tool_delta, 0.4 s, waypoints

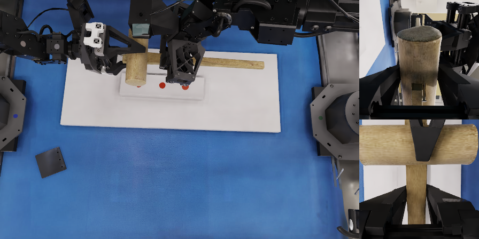R -16 506 236, -46 89 1, 3 0 100, 20. L -68 500 244, 100 3 -2, 3 -100 0, 40. Camera 666, 4 98 20, 100 -4 0

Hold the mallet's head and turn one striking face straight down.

R511500485499505501516 L496499501500499500460
